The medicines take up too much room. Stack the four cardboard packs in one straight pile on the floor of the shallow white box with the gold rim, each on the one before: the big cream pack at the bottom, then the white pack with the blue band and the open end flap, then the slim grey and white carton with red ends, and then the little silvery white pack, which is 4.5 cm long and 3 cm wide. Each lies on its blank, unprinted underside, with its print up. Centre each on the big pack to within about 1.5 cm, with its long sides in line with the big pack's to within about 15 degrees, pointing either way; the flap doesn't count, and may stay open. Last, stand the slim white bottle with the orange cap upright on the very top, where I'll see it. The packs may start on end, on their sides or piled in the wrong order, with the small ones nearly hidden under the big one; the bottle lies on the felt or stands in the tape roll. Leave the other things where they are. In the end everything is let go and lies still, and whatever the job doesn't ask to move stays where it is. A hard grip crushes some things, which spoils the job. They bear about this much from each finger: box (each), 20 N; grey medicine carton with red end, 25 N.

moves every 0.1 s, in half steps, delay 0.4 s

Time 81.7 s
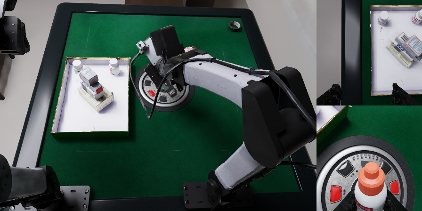C558 R509648378482575563576470557027 L428602347500588548600499502050

R407428512524492540500
R390420506527490547500
R410428509524492540500
R409424504523490542500
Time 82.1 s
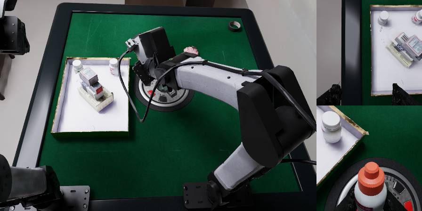C558 R498644377473569567577474558027 L428602347500588548600499502050

R408420498523490544500
R394416489522488548500
R413426493520490541500
R414424489517488543500
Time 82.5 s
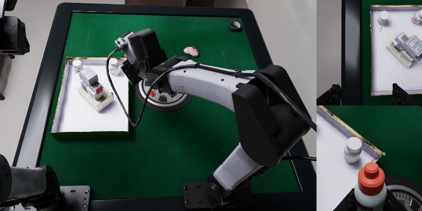C558 R488641376463562569577479561027 L428602347500588548600499502050

R413420485516488547500
R401414474518486549500
R418422480517488543500
R426430482515488542500
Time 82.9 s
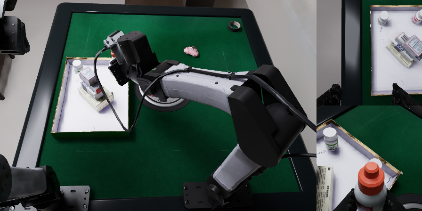C558 R477636373453555569576485564027 L428602347500588548600499502050

R434436483512490539500
R433440479512488539500
R438446476511488535500
R451456483508490530500
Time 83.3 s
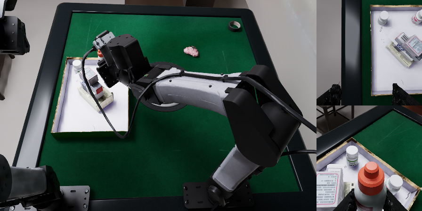C558 R468632369444547568574491567027 L428602347500588548600499502050

R462466487507494526500
R469476491505494522500
R471478492504494519500
R474482490504494519500
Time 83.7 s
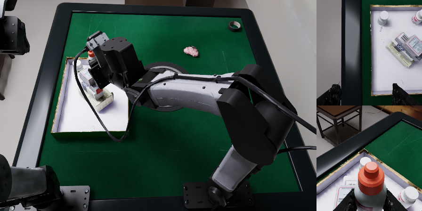C558 R462630366438541566572496570027 L428602347500588548600499502050

R474482490504494519500
R472482488504494517500
R476480489504494517500
R478478489504496517500
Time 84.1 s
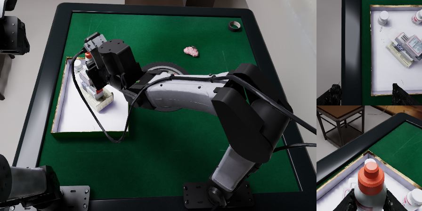C558 R460631366436541566571498570027 L428602347500588548600499502050

R479474491506496518500
R479472491506496518500
R481472492506496518500
R481474492506496518500
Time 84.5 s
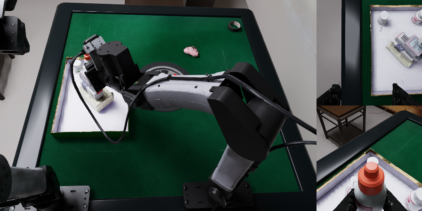C558 R459633365436541565571498571027 L428602347500588548600499502050

R485476495505496515500
R488480497505498513500
R492480500504498509500
R494486501505500507500
R498492502
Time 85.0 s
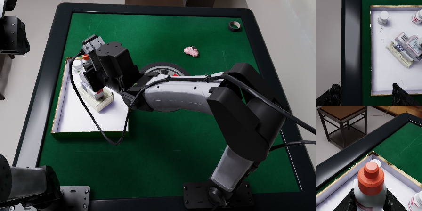C558 R458632364434539565570500571027 L428602347500588548600499502050

hold
hold
R502504500
R502504500
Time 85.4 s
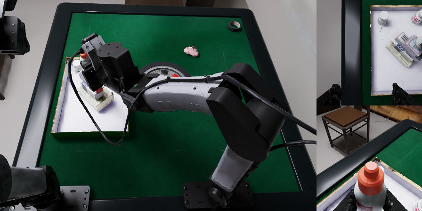C558 R456629364432534565569502572027 L428602347500588548600499502050

R502504500
R502504500
R502504500
R502504500
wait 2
R500508498498500498500
R500514498497498495500
R500520498497498495500
R500518498
R500518498
R500516498497500495500
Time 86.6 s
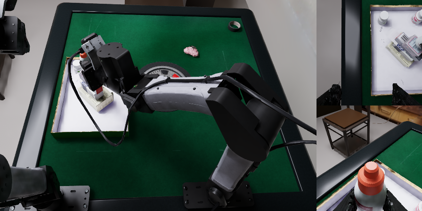C558 R456629364432534565569502572027 L428602347500588548600499502050

R500510500
R500504500
hold
hold
